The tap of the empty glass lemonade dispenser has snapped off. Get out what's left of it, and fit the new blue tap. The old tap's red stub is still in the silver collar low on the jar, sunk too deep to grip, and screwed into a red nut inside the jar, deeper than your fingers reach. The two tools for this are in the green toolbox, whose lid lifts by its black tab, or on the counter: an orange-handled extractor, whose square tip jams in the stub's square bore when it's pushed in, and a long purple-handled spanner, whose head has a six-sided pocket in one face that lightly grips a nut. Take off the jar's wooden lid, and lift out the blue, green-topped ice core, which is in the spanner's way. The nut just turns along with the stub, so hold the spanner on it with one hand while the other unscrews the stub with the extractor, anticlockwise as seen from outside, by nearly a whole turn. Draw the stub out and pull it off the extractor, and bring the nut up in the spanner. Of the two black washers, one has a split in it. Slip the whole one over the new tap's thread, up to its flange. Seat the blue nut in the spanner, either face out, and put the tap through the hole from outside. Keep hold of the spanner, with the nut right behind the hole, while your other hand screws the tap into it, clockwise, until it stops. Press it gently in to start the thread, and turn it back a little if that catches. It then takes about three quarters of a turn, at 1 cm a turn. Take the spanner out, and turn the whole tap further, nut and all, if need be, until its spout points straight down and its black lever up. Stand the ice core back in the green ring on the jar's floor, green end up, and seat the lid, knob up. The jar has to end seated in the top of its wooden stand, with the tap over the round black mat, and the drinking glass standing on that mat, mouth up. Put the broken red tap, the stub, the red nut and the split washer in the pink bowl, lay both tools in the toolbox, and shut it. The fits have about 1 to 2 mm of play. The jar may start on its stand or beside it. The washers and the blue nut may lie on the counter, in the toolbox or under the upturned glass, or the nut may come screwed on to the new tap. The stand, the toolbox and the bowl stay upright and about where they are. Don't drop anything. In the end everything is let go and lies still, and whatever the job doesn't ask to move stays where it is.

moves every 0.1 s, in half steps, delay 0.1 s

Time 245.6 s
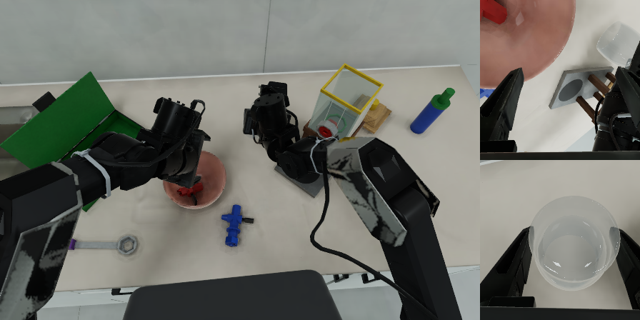C562 R514656364483550585595532500060 L485646331533578553518439577090

R523406427510520577490 L555470510541484459505
R512416439510520577490 L557482510541484461500
R502422448512520577490 L558494508541484461500
R491434461513520575490 L560506508541484461500
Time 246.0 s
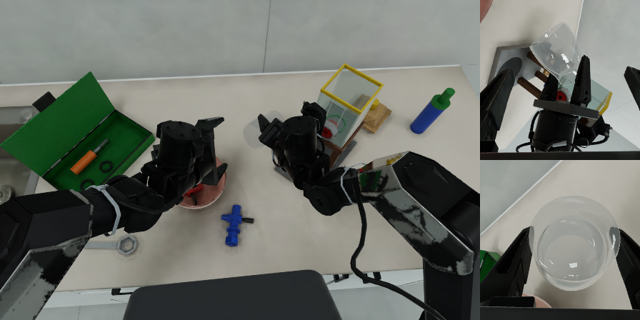C562 R518647350475539589566574487060 L496638335543544579486417554095

R486440469511520575490 L560520508539484461500
R487450485511510547490 L538522501522492478500
R490456497511502521490 L516522495504500494500
R495456508511500513490
